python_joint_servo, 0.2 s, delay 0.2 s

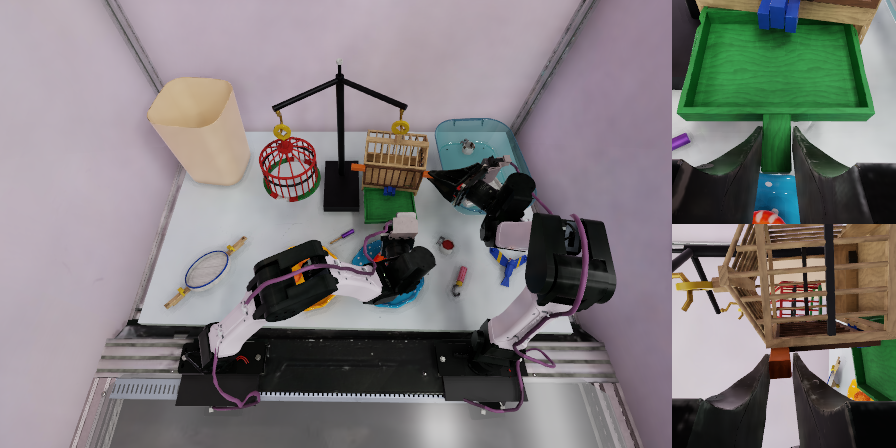R joints -10 100 39 60 -52 88, 403 -213 205, 74 68 1, 1 0 -100, 15. L joints -70 132 77 34 -70 -20, 319 -114 90, 99 2 -11, 2 -100 1, 20. Camera -123 9 849, 51 3 -86, 1 -100 -3
right.servo_j([-0.169, 1.740, 0.675, 1.046, -0.907, 1.538])
right.gripper.move(0.015)
left.servo_j([-1.226, 2.301, 1.346, 0.595, -1.222, -0.345])
left.gripper.move(0.020)

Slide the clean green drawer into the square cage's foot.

right.servo_j([-0.176, 1.736, 0.672, 1.052, -0.879, 1.532])
right.gripper.move(0.000)
left.servo_j([-1.235, 2.300, 1.347, 0.596, -1.217, -0.337])
left.gripper.move(0.000)
